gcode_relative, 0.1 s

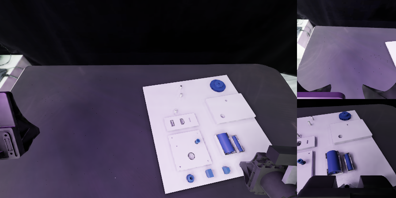R 260 -286 32, 78 -11 -61, -14 -99 0, 9. L 332 256 214, 74 2 -68, 1 -100 -2, 73. Camera 215 6 491, 55 -5 -84, -8 -100 1

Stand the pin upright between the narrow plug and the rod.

T1 G91 G1 X-0.5 Y0.4 Z-1.2 A0.0 B0.2 C0.1 S0.0
T2 G91 G1 X0.0 Y0.0 Z0.0 A0.0 B0.0 C0.0 S73.9
